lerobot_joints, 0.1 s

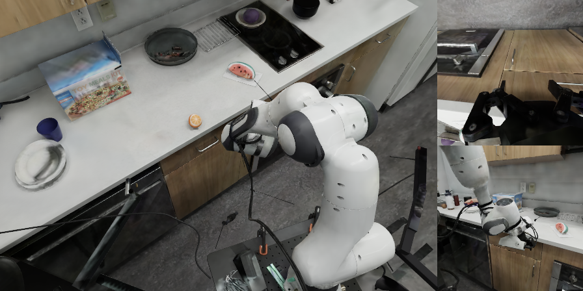R joints -2 28 7 -134 31 188 -46, 607 -2 153, 44 2 -90, -28 95 -12, 87. Camera -86 351 1239, 51 -17 -84, -32 -95 0
{"j1.pos": -1.8, "j2.pos": 27.6, "j3.pos": 6.7, "j4.pos": -133.5, "j5.pos": 31.2, "j6.pos": 188.2, "j7.pos": -45.8, "grip.pos": 99}

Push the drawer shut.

{"done": true}
